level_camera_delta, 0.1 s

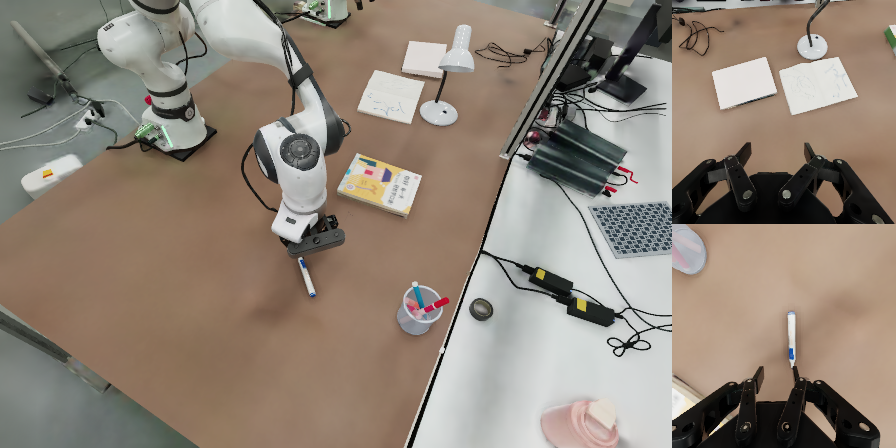R -21 776 500, 4 100 8, -94 6 -34, 51. L 156 642 1531, 31 93 -20, -54 0 -84, 88. Camera 862, 5 80 59, 100 -6 0

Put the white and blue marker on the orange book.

R487507490491497504499 L500500500500500500501
